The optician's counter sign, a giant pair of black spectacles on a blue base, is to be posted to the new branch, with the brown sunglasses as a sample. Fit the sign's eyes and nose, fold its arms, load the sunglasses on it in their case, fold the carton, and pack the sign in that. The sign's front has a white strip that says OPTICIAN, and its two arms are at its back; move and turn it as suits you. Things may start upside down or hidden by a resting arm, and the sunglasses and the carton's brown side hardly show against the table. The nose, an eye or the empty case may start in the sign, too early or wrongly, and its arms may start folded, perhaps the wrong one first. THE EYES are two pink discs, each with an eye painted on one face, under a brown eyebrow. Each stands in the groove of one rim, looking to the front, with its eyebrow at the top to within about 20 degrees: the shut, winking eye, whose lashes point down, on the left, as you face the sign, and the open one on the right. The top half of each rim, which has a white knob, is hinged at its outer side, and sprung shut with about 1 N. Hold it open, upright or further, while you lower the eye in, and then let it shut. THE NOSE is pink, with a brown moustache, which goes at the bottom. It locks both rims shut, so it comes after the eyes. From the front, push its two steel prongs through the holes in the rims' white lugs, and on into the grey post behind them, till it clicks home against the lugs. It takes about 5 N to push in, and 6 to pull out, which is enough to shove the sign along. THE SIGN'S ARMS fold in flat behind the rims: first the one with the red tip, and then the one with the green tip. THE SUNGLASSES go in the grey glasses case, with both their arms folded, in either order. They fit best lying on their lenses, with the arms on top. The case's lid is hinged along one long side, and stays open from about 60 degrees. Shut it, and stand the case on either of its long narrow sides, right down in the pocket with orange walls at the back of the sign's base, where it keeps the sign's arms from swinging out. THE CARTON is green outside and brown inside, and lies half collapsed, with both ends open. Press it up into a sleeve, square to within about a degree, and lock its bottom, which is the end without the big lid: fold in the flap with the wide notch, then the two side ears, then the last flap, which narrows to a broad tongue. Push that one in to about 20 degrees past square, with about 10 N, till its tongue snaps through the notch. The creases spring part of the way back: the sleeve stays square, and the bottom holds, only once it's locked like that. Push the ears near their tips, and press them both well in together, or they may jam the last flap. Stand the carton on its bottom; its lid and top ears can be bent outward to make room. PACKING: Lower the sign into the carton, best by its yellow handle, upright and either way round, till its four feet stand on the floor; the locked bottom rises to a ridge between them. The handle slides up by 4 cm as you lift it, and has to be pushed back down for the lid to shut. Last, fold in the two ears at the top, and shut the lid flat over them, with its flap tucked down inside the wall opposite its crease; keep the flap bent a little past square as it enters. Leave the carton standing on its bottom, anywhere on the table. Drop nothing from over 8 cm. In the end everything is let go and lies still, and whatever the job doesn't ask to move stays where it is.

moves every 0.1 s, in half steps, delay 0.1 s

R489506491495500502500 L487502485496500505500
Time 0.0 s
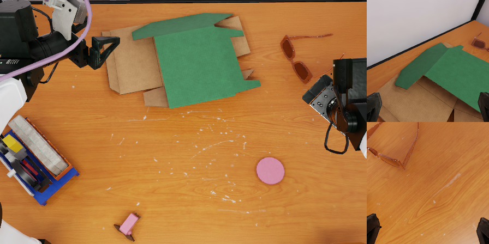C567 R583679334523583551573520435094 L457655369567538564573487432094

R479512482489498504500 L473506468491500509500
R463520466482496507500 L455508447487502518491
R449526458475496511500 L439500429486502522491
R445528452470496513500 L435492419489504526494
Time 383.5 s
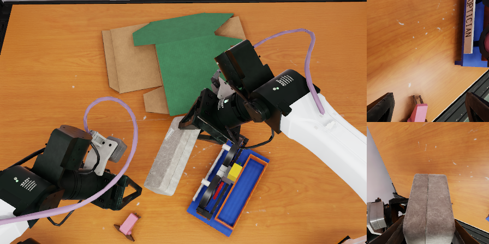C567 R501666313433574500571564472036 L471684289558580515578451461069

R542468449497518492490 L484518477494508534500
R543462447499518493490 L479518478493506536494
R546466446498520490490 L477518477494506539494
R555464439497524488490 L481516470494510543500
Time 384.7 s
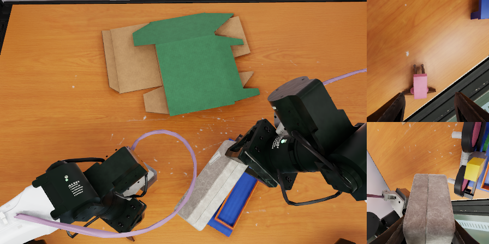C567 R524647292446582519569556453036 L473689276521598500579483441048

R579534469495510472490 L467508485498500539500
R587546471495506467490 L469506486499500537500
R569540478496504474490 L471504492500498530500
R569554478491500470490 L471502496500496524500
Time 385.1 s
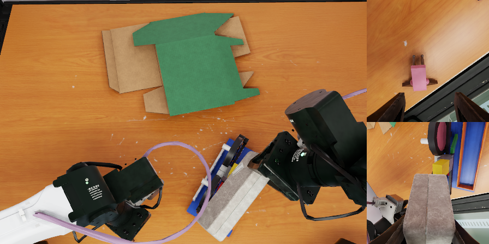C567 R532649288455587519571548449036 L472690273511599499578490438048

R567564482488496468490 L470500500502494521500
R561562485487496470490 L473500501501496518500
R547568497484492471490 L473498501502496516500
R531570509480490476490 L475498502502496516500
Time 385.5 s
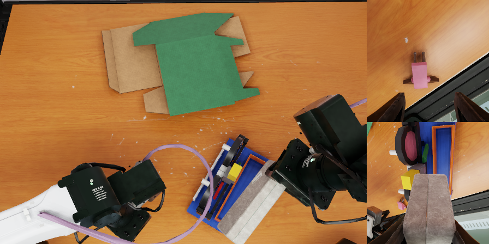C567 R541656286466593516575537445036 L472691272508600498578493438048

R515580526473488477490 L475498502502496516500
R506586536468488477490 L475498502502496516500
R496582540469486482490 L475498502502496516500
R490572537473486486490 L476498500502496516500
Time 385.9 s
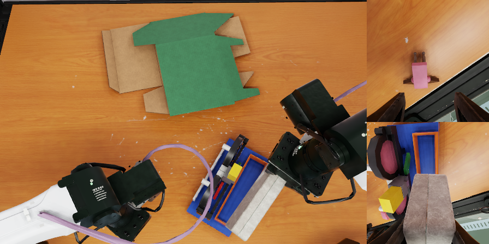C567 R543666291477597501580519443036 L471691273507600499578493438048

R493552525480488491490 L478500501500496515500
R493538521485490495490 L483502499500498511500
R495526517488490497490 L487502499499498508500
R495524517488492497490 L490502498499498508500
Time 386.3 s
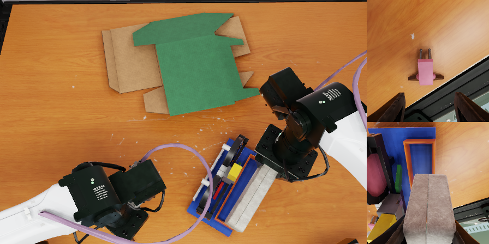C567 R542675296484598490583508445036 L470690273504600499579497439048

R494524515486492496490 L490502498499500508500
R496520509488494497490 L490502498499500506500
R499510502492494499490 L490500498499500506500
R501508498492494499490 L492500499
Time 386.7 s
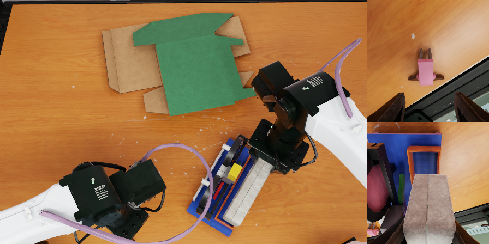C567 R541679299486598485584504446036 L470691273503600499579497439048

R503508499490494498490 L490500498499500506500
R502512501488496497490 L492500499499500506500
R502514501486496496490 L492500499499500506500
R504510495487496499490 L492500499
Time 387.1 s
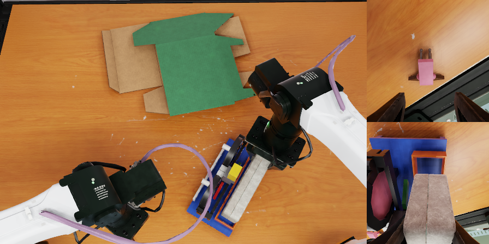C567 R540681301486598484585503447036 L470691273503600499579497439048

R503504493491496500490 L492500499
R506500487492496499490 L492500499
R506498487494496499490 L492500499
R504498486494496499490 L492500499
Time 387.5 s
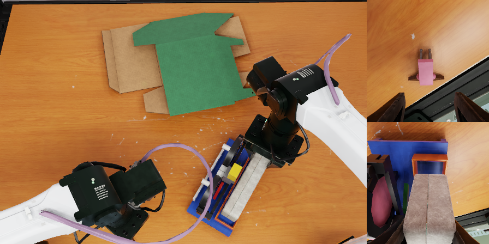C567 R540682302487597482585502447036 L470690273503600499579497439048

R504498486494496499490 L492502499
R504498486494496499490 L494502499
R504498486494496499490
R504498486494496499490
